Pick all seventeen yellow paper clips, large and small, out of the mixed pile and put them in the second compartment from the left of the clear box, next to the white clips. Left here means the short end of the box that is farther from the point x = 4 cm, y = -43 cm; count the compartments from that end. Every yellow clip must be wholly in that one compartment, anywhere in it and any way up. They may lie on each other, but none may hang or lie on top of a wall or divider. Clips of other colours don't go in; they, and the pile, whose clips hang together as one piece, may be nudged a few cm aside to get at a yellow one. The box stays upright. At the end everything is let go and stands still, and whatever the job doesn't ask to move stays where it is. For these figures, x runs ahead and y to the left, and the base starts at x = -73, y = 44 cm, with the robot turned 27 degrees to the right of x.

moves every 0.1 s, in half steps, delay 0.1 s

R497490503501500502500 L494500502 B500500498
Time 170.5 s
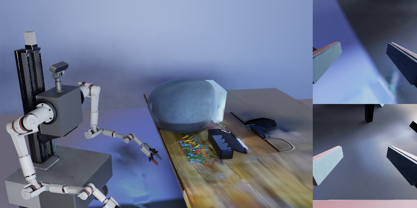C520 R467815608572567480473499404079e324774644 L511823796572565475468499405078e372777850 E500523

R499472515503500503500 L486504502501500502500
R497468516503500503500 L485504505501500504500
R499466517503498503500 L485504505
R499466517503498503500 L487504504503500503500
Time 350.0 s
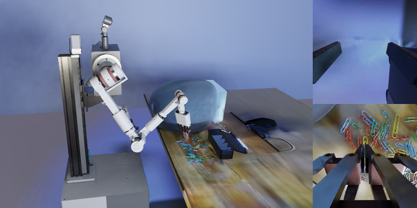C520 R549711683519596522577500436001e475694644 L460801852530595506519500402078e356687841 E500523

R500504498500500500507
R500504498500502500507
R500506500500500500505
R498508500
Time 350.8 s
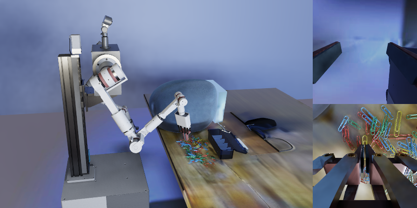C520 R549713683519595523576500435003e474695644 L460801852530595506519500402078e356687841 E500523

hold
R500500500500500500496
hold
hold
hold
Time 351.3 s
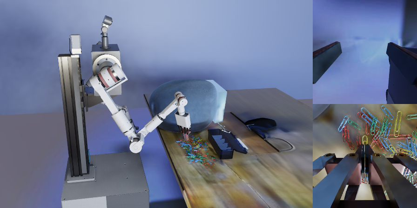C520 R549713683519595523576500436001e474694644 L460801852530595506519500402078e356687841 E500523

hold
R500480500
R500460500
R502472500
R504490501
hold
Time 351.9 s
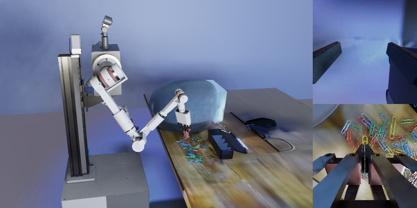C520 R549709683519596522577500436001e477693645 L460801852530595506519500402078e356687841 E500523

hold
R511494496500504502508
R521490494500508502500
R525488495500508500500
R525488495500508502500
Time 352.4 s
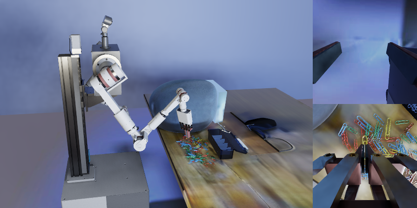C520 R552708682519596521575500433001e480692645 L460801852530595506519500402078e356687841 E500523

R526488493500508502500
R525486495498508500500
R519490495498506500500
R540474491500514502500
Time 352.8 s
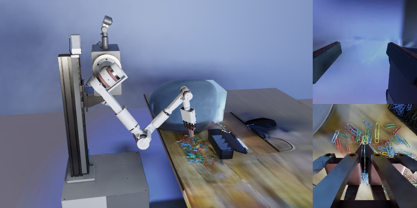C520 R557705681520596519570500429001e485689646 L460801852530595506519500402078e356687841 E500523

R566458484497524506500
R574450483497526504500
R576446483498526502500
R575448481497526504500
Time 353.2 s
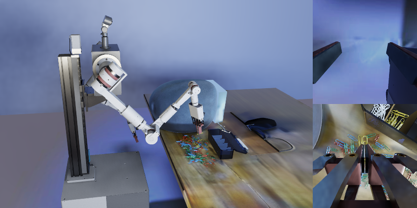C520 R570698677519597514557501418001e497682649 L460801852530595506518500402078e356687841 E500523

R575448481497526506500
R542468491498514502500
R510490500
hold
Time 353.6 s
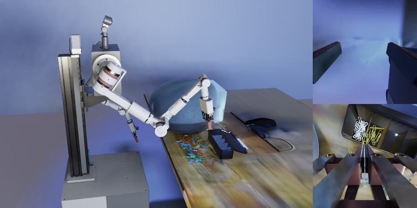C520 R582690674519598510544500410001e508672652 L460801852530595506519500402078e356687841 E500523

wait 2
R513504498500506502500
R521508496500510502500
R523510494500510502500
R523512494498512502500
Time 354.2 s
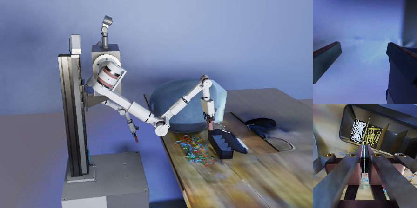C520 R584691673518598508540500408001e509671652 L460801852530595506519500402078e356687841 E500523

R523510494498512502500
R523510494500510502500
R517506497500506502500
R509514498500504502500
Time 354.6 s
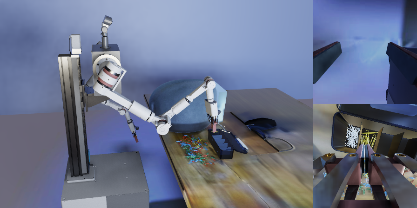C520 R589694672517598506533500405001e510670653 L460801852530595506519500402078e356687841 E500523

R506522499
R506526499500504500500
R507526497
R505526497500502502500
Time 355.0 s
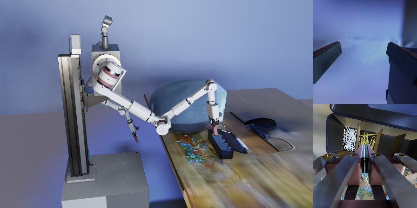C520 R591698672517598505530500405001e510670653 L460801852530595506519500402078e356687841 E500523

R506526499
R504520499500504500500
R500522498
R500526500
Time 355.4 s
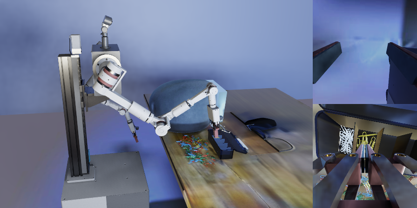C520 R592703671517598505528500404001e508672653 L460801852530595506519500402078e356687841 E500523

R500526500
R500512500500500502515
R498502500500500502515
R498452500
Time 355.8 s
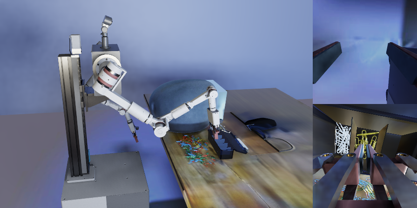C520 R592708671516599505528500404009e507673653 L460801852530595506519500402078e356687841 E500523

R498404502500500500495
R495434507500496498495
R484482511500492498495
R475498512500492500500
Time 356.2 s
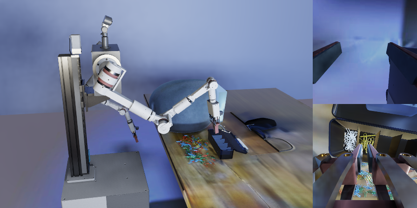C520 R591695672516599505529500404009e511669654 L460801852530595506519500402078e356687841 E500523

R475496512502494500500
R475496512502494500500
R477498512500492502500
R477498512500492502500
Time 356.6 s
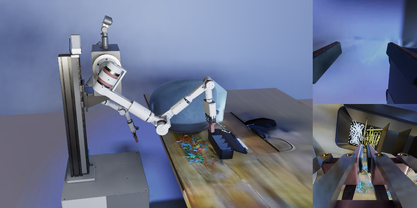C520 R586695674516599507533501406007e509671654 L460801852530595506519500402078e356687841 E500523

R480496511502494500500
R480506509502494500500
R480514509502492500500
R478516508502490502500
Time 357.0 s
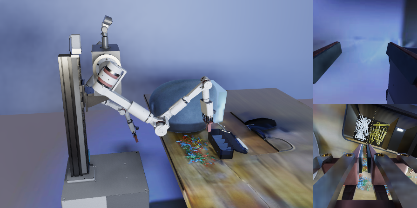C520 R581695677514599508539502408007e507673654 L460801852530595506519500402078e356687841 E500523

R477514506500490502500
R479514506500492500500
R478516508502492500500
R483512505502494500500
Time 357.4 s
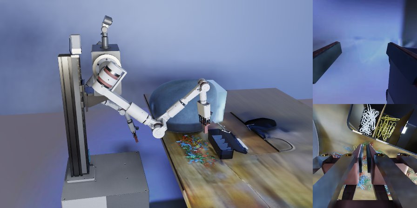C520 R576699679513599510546503411007e504676654 L460801852530595506519500402078e356687841 E500523

R487514502502492502500
R487518504502488502500
R487518502500490500500
R488516500500490500500
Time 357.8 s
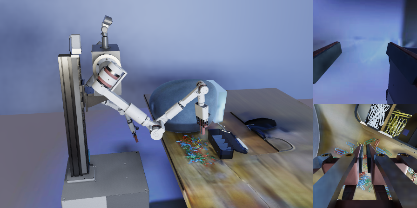C520 R573702680511599512552505415007e501678653 L460801852530595506519500402078e356687841 E500523

R487514502502490502500
R492512501502494502500
R494512501502492502500
R492510501502488500500
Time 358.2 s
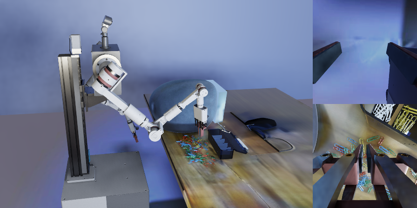C520 R571705681509599514558506419007e499680652 L460801852530595506519500402078e356687841 E500523

R492508501500490500500
R494508501500492502500
R496508501502490502500
R496508499502492500500
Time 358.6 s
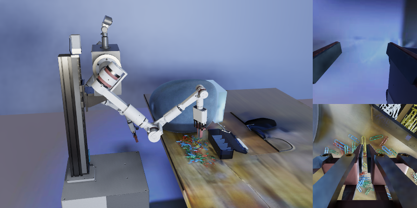C520 R569707681507599515564508424007e498681651 L460801852530595506519500402078e356687841 E500523

R496506499502494500500
R496506501502492502500
R498506502500490500500
R498508500500492500500
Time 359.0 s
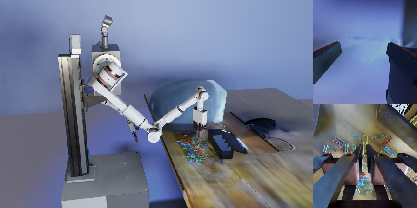C520 R568708681505598517569509428007e498681650 L460801852530595506519500402078e356687841 E500523

R498506500502494502500
R500506502
R504506503
R504506503500502498500
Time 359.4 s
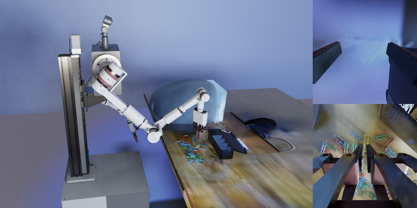C520 R568710681504598518571510431007e498681649 L460801852530595506519500402078e356687841 E500523

R502506502
R500506502
hold
hold
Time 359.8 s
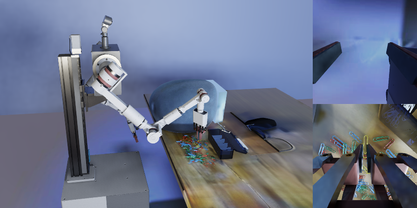C520 R569711682504598518571510430007e497682649 L460801852530595506519500402078e356687841 E500523

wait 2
R502504500500504498500
R502506500501504494500
R502506502501504494500
R502508502499504494500
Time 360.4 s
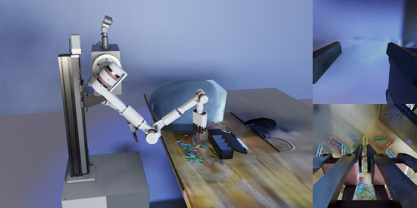C520 R569712682507598518570508429007e495683649 L460801852530595506519500402078e356687841 E500523

R500504500
hold
hold
hold
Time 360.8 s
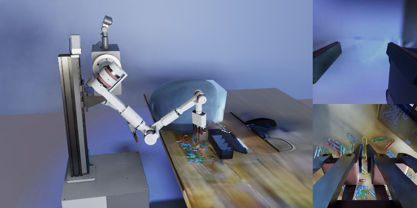C520 R569713682510598518569506428007e494684649 L460801852530595506519500402078e356687841 E500523

R500500500
R500502500
R500502500500500500494
R500500500500500500494
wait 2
